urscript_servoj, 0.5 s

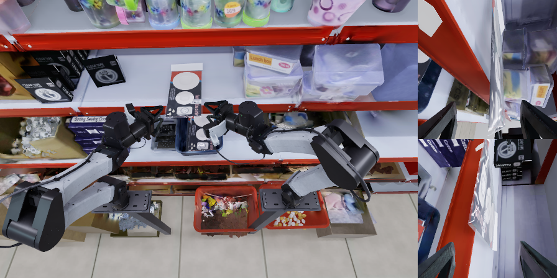R joints 42 80 28 40 -11 -88, 282 -18 371, 59 78 -21, 19 12 97, 61. L joints -18 52 13 23 18 -81, 282 166 358, 78 -57 -25, 16 -21 96, 62. Camera -199 -26 1024, 49 1 -87, -1 -100 -2
servoj([0.7253, 1.3987, 0.4856, 0.6945, -0.1926, -1.5326]) # right
rq_move(96) # right
servoj([-0.3134, 0.9150, 0.2340, 0.4091, 0.3117, -1.4103]) # left
rq_move(94) # left

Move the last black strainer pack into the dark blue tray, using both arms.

servoj([0.7423, 1.5842, 0.5008, 0.8774, -0.2392, -1.4986]) # right
rq_move(95) # right
servoj([-0.4063, 1.0457, 0.1941, 0.6172, 0.2461, -1.6119]) # left
rq_move(93) # left
